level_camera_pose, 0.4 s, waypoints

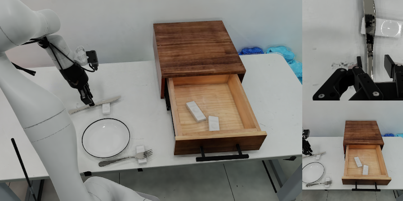R -249 815 742, 20 98 6, 28 1 -96, 41. Camera 863, 0 74 67, 100 0 0
R438704436520598506528501404041

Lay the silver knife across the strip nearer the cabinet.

R438713435520598506528500404035
